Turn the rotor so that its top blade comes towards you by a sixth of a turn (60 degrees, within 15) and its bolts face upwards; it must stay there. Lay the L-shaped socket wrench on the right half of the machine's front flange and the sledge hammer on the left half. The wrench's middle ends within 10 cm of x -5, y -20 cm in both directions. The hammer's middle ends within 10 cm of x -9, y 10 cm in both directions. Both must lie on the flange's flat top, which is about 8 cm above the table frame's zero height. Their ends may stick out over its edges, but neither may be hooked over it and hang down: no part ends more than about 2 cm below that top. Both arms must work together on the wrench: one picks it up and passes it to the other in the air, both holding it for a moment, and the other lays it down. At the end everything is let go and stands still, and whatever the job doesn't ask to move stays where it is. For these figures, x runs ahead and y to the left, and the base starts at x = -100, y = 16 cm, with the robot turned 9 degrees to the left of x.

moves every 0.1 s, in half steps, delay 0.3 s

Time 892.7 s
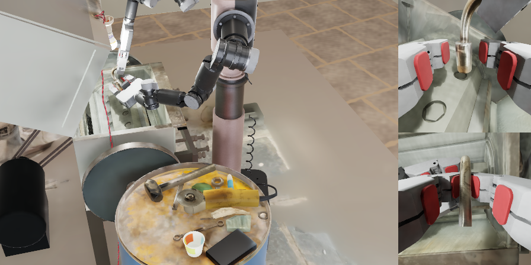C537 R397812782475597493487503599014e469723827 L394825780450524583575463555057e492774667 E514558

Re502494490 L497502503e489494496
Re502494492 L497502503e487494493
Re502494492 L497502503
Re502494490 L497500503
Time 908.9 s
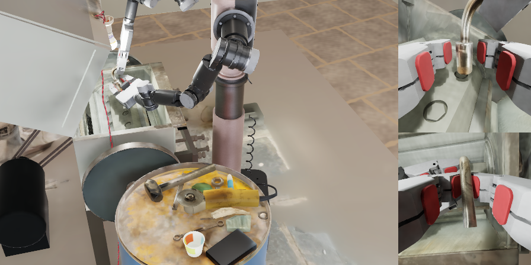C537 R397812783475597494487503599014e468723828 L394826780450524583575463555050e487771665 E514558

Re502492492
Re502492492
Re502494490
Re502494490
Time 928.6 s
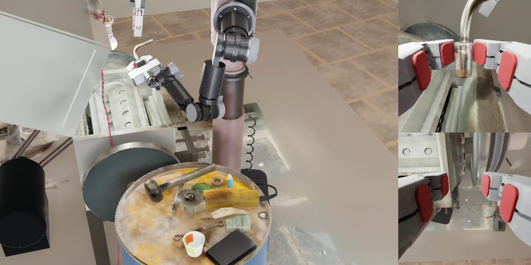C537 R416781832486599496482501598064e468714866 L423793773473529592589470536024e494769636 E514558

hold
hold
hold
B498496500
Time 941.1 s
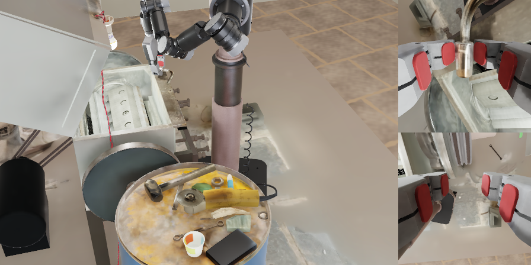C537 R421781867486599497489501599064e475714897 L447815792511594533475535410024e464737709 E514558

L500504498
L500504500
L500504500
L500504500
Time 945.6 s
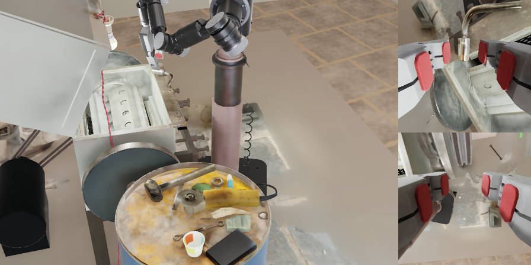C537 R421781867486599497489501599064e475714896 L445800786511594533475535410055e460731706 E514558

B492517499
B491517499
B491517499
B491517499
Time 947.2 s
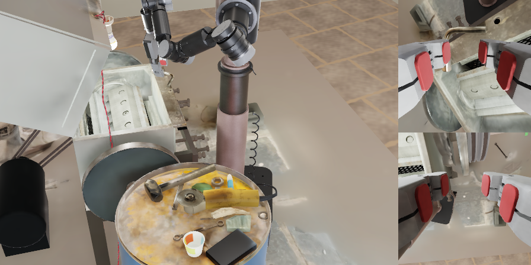C537 R428781850486599497490501599064e482714879 L451800768511594533474535410055e466731689 E514558

B491516499
B491517499
B491517499
B494512499
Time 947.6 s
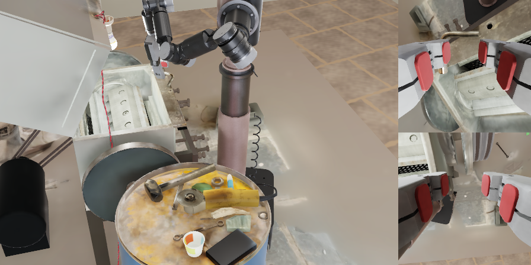C537 R429781846486599497490501599064e484714875 L453800765511594533474535410055e467731685 E514558

B496508499
hold
hold
hold
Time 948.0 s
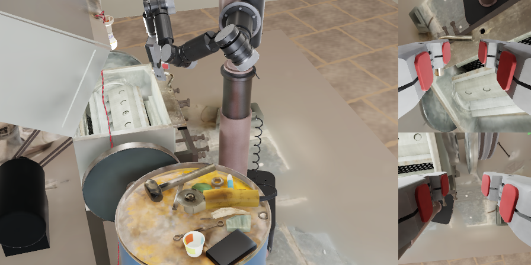C537 R431781842486599497490501599064e486714871 L454800760511594533474535410055e469731680 E514558

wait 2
L500500498500498500500e498500498
L500498488499494496500e497500492
L495496475497488494500e494500485
L493492465497480492500e490502472
L492490455498474488500e489502464
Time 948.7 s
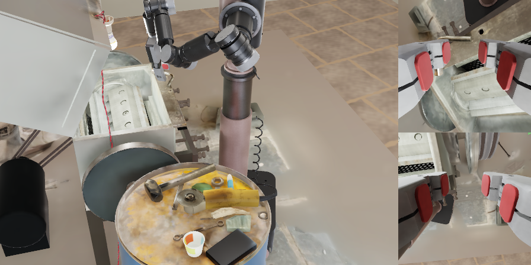C537 R431781841486599497490501599064e486714870 L454800759511594533474535410055e469731679 E514558

L489488444496470485500e487502458
L489486434494468485500e486498452
L488480426494464485500e485496444
L488476420494460485500e488496438
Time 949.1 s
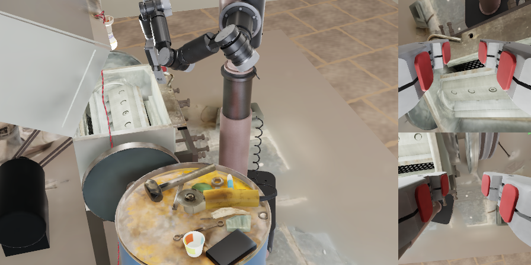C537 R432781841486599498490501599064e486714870 L454799752514594533490534406055e467731674 E514558

L487474412492458485500e489494434
L488470406492456485500e491490432
L489468402492454487500e495488429
L491466396489454489500e497484427
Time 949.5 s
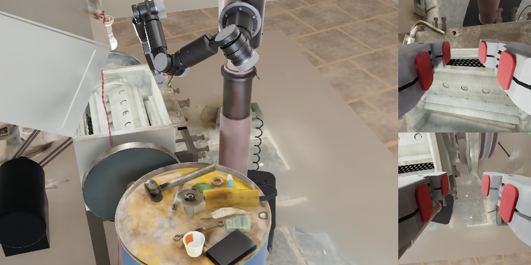C537 R432781841486599498490501600064e486714870 L451794734517593532525527407055e464731661 E514558

L494464392489454491500e502480426
L494464390487454492500e506478426
L498466389487456494500e509476429
L500466389488456498500e516478427
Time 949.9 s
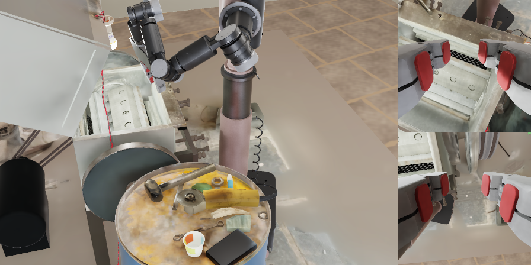C537 R432781841486599497490501600064e486714870 L450787712516594531558516420055e463728646 E514558

L502468389486456500500e519476430
L506470392486458500500e520474436
L507472396486460502500e524476441
L509474400485462504500e525476445
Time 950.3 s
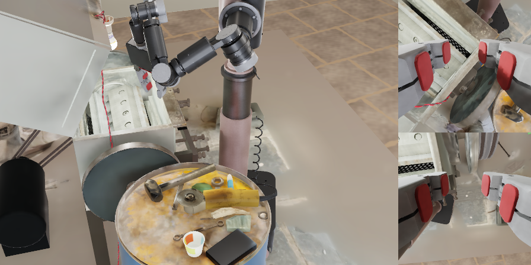C537 R432781841486599497490501600064e486714870 L450780688510596525582506444055e465723630 E514558

L510476407487464504500e527478449
L509478416489468507500e526480457
L510482425489472507500e523482463
L510484437489476505500e520484470
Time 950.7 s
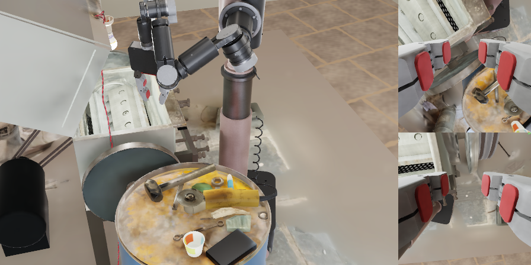C537 R432781841486599497490501600064e486714870 L452774665502599516596503471055e470718618 E514558

L509486449491480505500e517486478
L505490462493486505500e513490481
L503494478496492501500e508494489
L501498492e503498496
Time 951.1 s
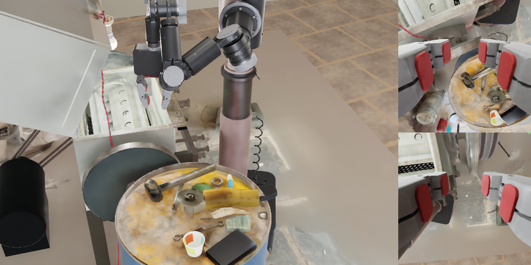C537 R432781841486599497490501600064e486714870 L454770650496600508599505490055e474715611 E514558

hold
hold
hold
hold
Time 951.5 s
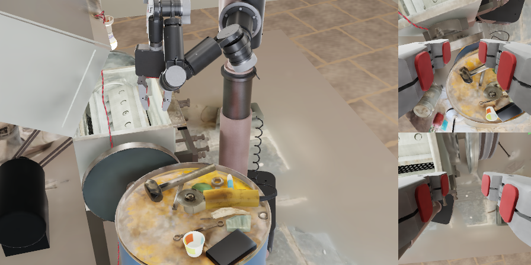C537 R432781841486599497490501599064e486714870 L454769647494600506600507495055e476713609 E514558

L502502500502496500500e504502497
L505510505504490499500e507510493
L509522507507480493500e511520489
L511534509511468489500e518530484
L513542508514460488500e527540481
L515548506514452484500e533544478
L516552502513442481500e540544475
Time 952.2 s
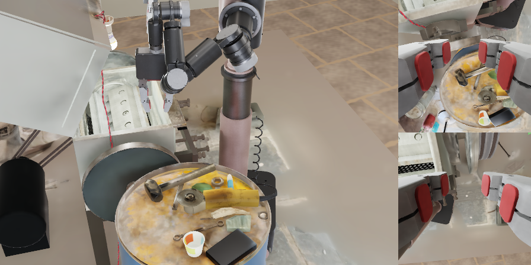C537 R432781841486599497490501600064e486714870 L456773648496600509600503507055e478716607 E514558

L517556494511436481500e548542472
L516560486509434481500e556540471
L514562474505432480500e560534471
L513562461500428482500e562526472
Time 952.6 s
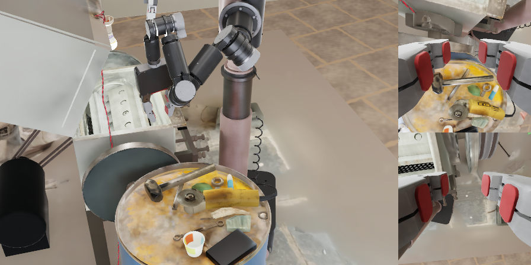C537 R432781841486599497490501600064e486714870 L458783649503598519588489545055e485725602 E514558

L512560451496428483500e564518472
L514558441494430485500e562510474
L515554433490432487500e559502477
L513550427487436488500e553492479
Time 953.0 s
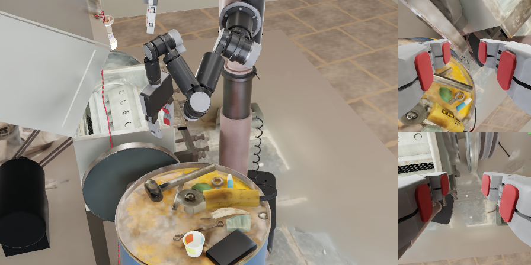C537 R432781841486599497490501600064e486714870 L461796643504597524550477584055e498732596 E514558

L513544427485442490500e549486480
L512536425483446492500e541482483
L511530429484454496500e536480487
L508524437484460498500e532480488
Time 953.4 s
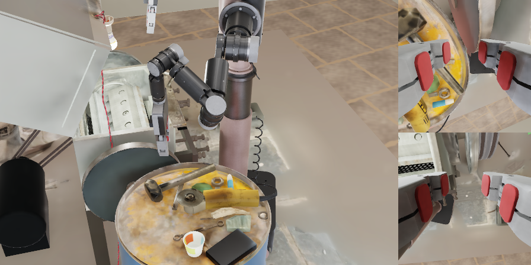C537 R432781841486599497490501600064e486714870 L463808629502598518500482598055e510733591 E514558

L507518442486466498500e523480491
L504514452488474500500e519482492
L505510464490480501500e513484496
L503506474494486499500e508488497
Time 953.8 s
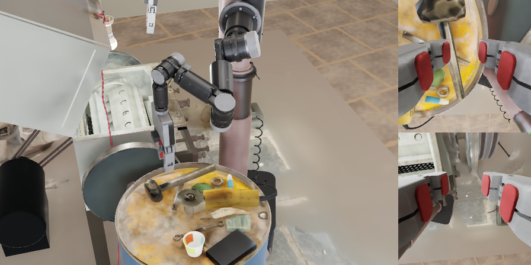C537 R432781841486599497490501600064e486714870 L464814614501600508465493594055e517729588 E514558

L500502484496492499500e502492498
L501500496e502498500
L500498500
hold
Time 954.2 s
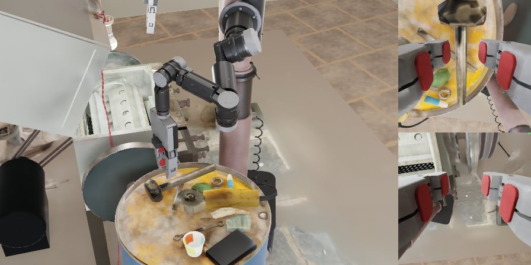C537 R432781841486599497490501600064e486714870 L465816607500600502453499588055e520726587 E514558

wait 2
R496502498e498496498
R483510490498498500500e498496498
R466520481494496503500e500500500
R450530477493496507500e502504502
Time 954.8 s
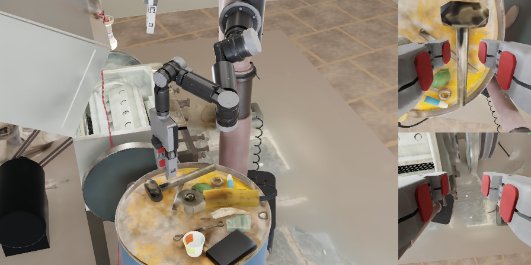C537 R431781841486599497490501600064e486714870 L465817606500600501452499588055e520726587 E514558

R439538476493496509500e500504502
R428542481493494511500e500504502
R419546487494494513500e500506502
R414546497498496516500e500506502
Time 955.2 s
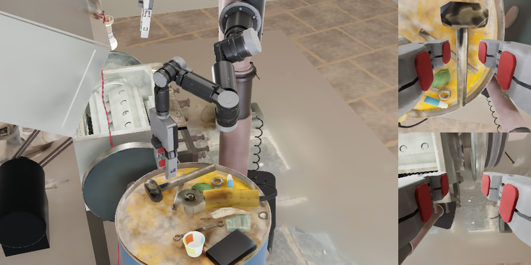C537 R422786836482598492487506599064e486715870 L465817606500600501452499588055e520726587 E514558

R412544507500496518500e502508502
R415540515499494520500e501508504
R422534522502494518500e501506504
R430528525504496517500e498504498
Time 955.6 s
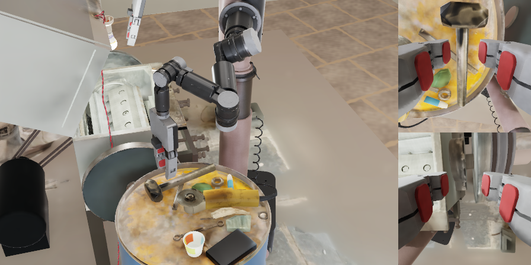C537 R403796833471595487482507598064e486716870 L465816606500600501452499588055e520726587 E514558

R442520525504496515500e500504498
R459514521505496511500e500502500
R478508513503498506500e500500498
R493502505e500500500
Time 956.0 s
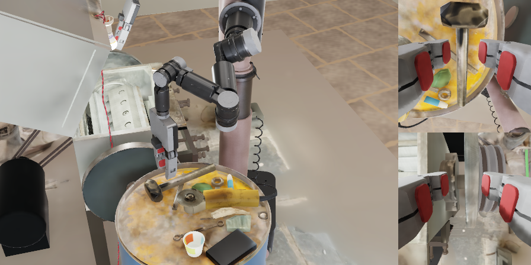C537 R386803838458590487477503597064e486717871 L465816606500600501452499588055e520726587 E514558

hold
hold
hold
hold
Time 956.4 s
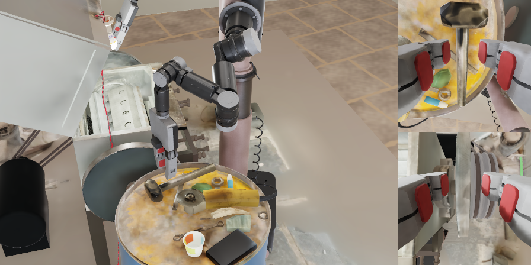C537 R382805840455588488476500597064e486718871 L465816606500600501452499588055e520726587 E514558

R502512500
R504524499
R506522499
R506520501e506530499
R504524501e506534497
R507528495
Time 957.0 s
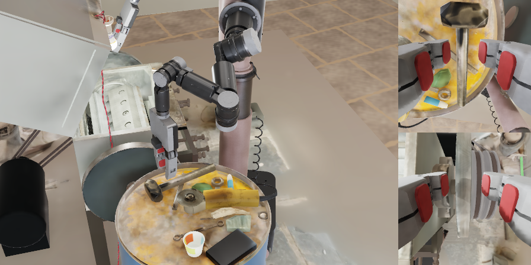C537 R383808840455588488475500597064e487720871 L465816606500600501452499588055e520726587 E514558

R504516499
R504516499
R504522499
R504524499
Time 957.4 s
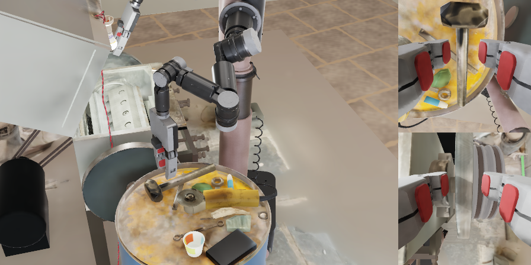C537 R384813840455588488475500597064e488725871 L465816606500600501452499588055e520726587 E514558

R504522501
R506524501
R510516501
R514506504500500502500
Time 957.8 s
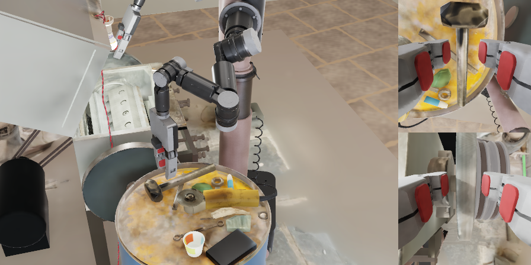C537 R384817840454588488475500597064e489728871 L465816606500600501452499588055e520726587 E514558

R519504507e523530527
R527510510500500502500e527534528
R526510505
R521508507500500502500
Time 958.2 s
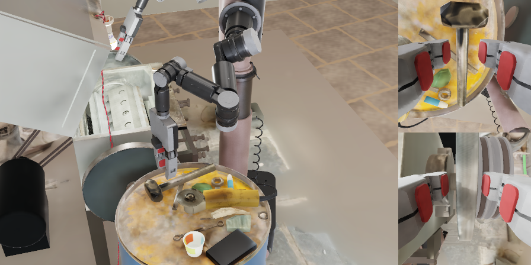C537 R387820840454588488475500597064e491731874 L465816606500600501452499588055e520726587 E514558

R519508507
R523512507499500504500
R525512507
R521512509
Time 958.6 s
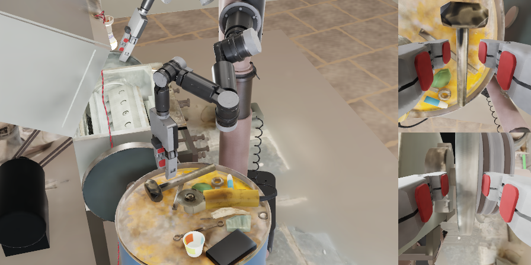C537 R392822841452587488475500597064e496737879 L465816606500600501452499588055e520726587 E514558

R517510506498500502500
R521514507e530530514
R523516507500500502500e531532510
R520512505
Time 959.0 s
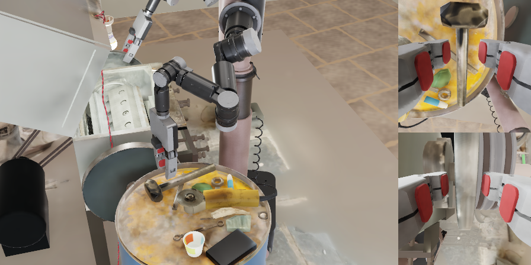C537 R396824843451586487475500597064e501741884 L465816606500600501452499588055e520726587 E514558

R520512503500500502500
R519516507499500504500
R521518507
R517514506500500502500
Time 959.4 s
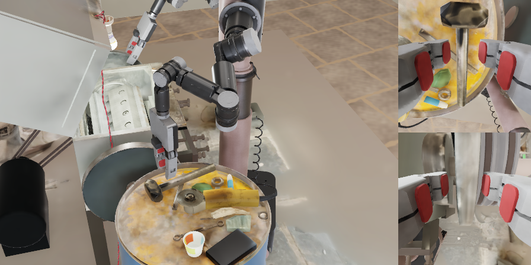C537 R401827844449585487475500597064e506745886 L465816606500600501452499588055e520726587 E514558

R516514504
R520520505500500502500
R522520505499500504500
R518516504
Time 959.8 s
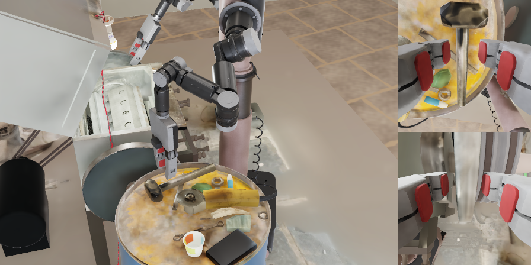C537 R405831845447584486475500597064e511749889 L465816606500600501452499588055e520726587 E514558

R515516506
R515520506498500502500
R518522504498500504500e532520502
R515518506e524518499
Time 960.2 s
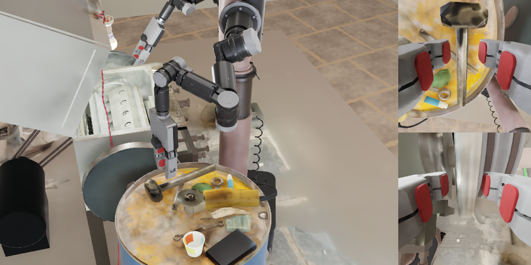C537 R408834846446583486475500597064e517752891 L464816606500600501452499588055e520726587 E514558

R514520504
R514522504500500502500
R516522504499500504500
R514520504
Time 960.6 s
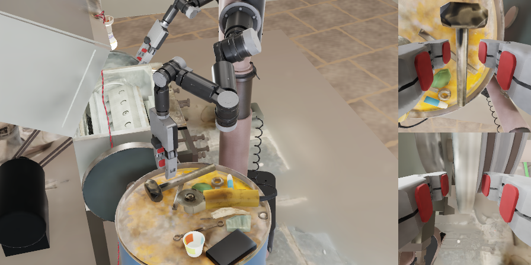C537 R412839847444582485475501597064e522755892 L464816607500600501452499588055e520726587 E514558

R512520502
R512522504500502502500
R512524504499502504500
R510520501
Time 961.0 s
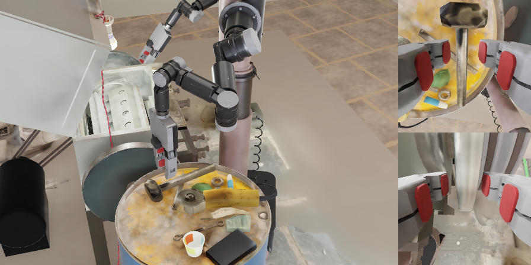C537 R414842847443581485475500597064e527758892 L464816607500600501452499588055e520726587 E514558

R510522503500500502500
R510524503
R512526504498500502500
R506520501
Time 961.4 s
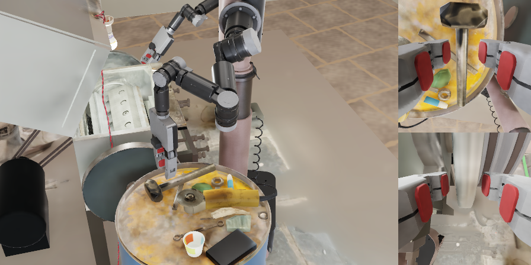C537 R416847848441579485476500597064e531761891 L464816607500600501452499588055e520726587 E514558

R508522503
R506524501499500504500
R506526501
R508524501
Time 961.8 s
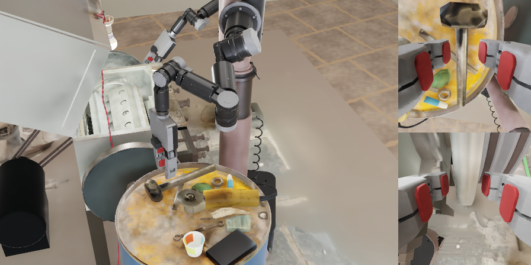C537 R418852849440578484476501597064e535763890 L464816607500600501452499588055e520726587 E514558

R504520502500500502500
R504520502
R504520501
R502516500500500502500
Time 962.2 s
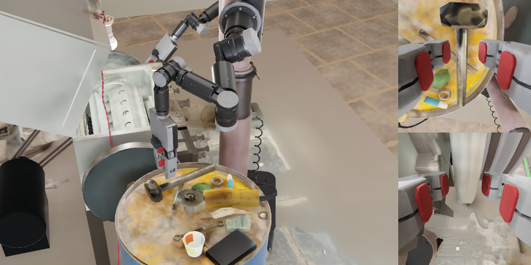C537 R419857849438577484476500597064e538765887 L464816607500600501452499588055e520726587 E514558

R502514500
R502510500
R500508500
R500510500500500502500
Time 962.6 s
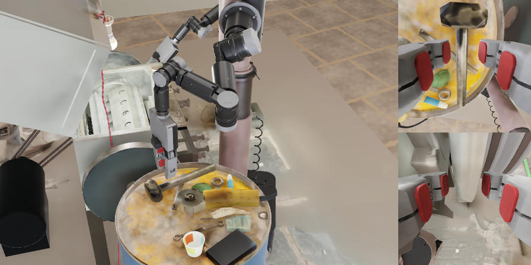C537 R419861849437576484476500597064e540767885 L464816607500600501452499588055e520726587 E514558

R500510500
R502510500
R500508502
R500506500500500502500
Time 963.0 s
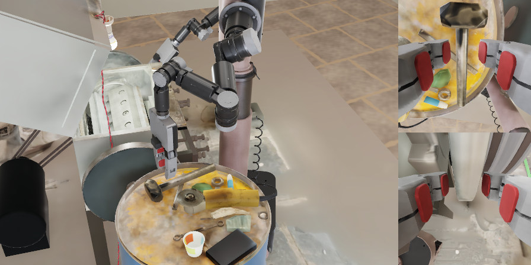C537 R419864849436575484476500597064e541768884 L464816607500600501452499588055e520726587 E514558

R500506500
R500506500
R500504500
hold
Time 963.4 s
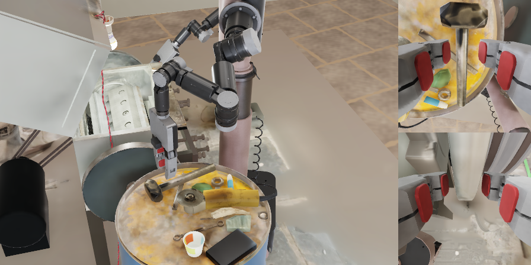C537 R419866849435575484476500597064e541769882 L464816607500600501452499588055e520726587 E514558

R500500502500500500488
R500500502500500500488
hold
hold
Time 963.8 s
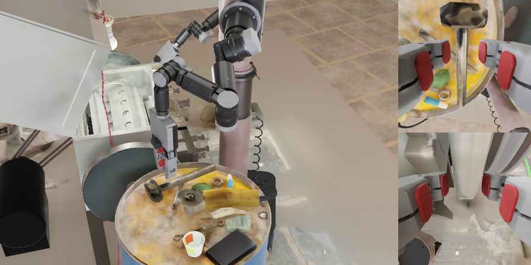C537 R420867849435575484476500597058e542770881 L464816607500600501452499588055e520726587 E514558

hold
hold
hold
hold
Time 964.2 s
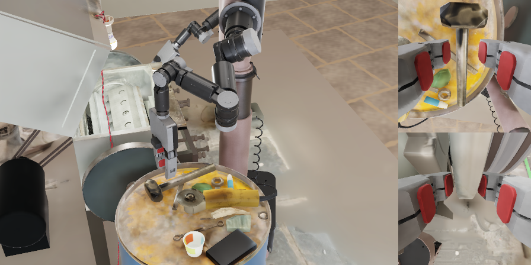C537 R420867849436575484476500597050e542770881 L464816607500600501452499588055e520726587 E514558

R498498500500500502494
R500498500500500500494
hold
hold
hold
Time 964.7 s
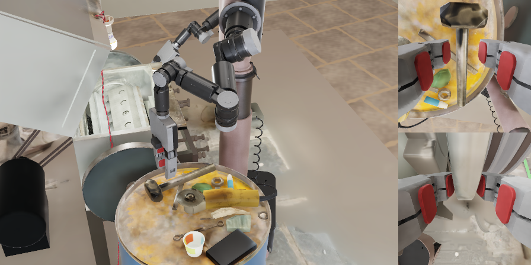C537 R419867849435574484476500597044e542770881 L464816607500600501452499588055e520726587 E514558

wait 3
R500500500500500500496
hold
R498500500500500500509
hold
R500500500500500500495
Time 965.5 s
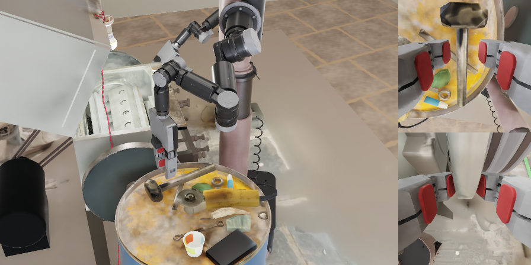C537 R420867849436575484476500597039e541770881 L465816606500600501452499588055e520726587 E514558

R498502500
R498502500500500500509
hold
R498502500500500500494
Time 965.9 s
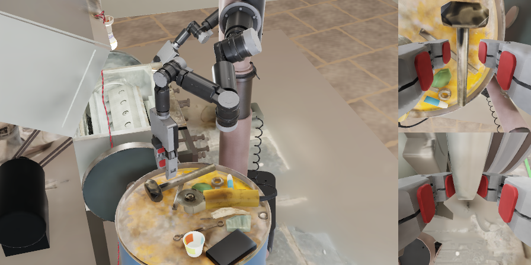C537 R419867849435575484476501597033e541770881 L465816606500600501452499587055e520726587 E514558

hold
R498502500500500500507
hold
R498502500500500500496
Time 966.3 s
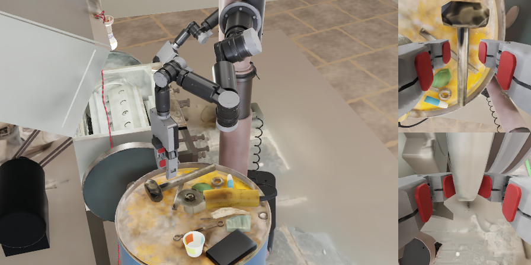C537 R418867849435575483476501597024e540770881 L465816606500600501451499587055e520726587 E514558

hold
R498502500500500500505
R498502502500500500505
R498502502500500502496
